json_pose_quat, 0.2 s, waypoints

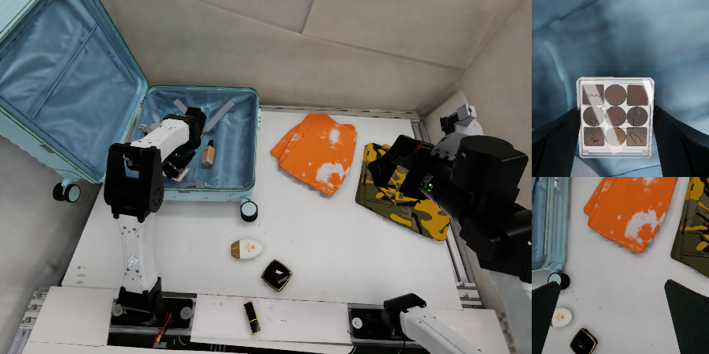R 249 -229 361, 88 18 -45, 4 -95 -31, 95. L 431 341 47, 12 63 -77, 93 -34 -13, 62. Camera -91 23 840, 54 1 -84, 5 -100 2
{"right": {"position": [0.249, -0.229, 0.361], "rotation": [0.146, -0.848, 0.064, -0.505], "gripper": 0.095}, "left": {"position": [0.431, 0.341, 0.047], "rotation": [0.241, -0.782, -0.522, -0.240], "gripper": 0.062}}

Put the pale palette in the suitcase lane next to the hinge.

{"right": {"rotation": [0.147, -0.848, 0.064, -0.506]}, "left": {"position": [0.448, 0.356, 0.059], "rotation": [0.227, -0.757, -0.550, -0.270], "gripper": 0.047}}
